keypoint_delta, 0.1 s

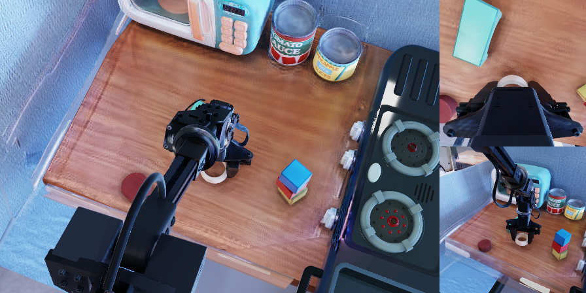R -7 750 256, 0 100 0, 99 0 -13, 41. Camera 781, 0 94 35, 100 0 0

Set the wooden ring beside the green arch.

R503507498541500495460500506
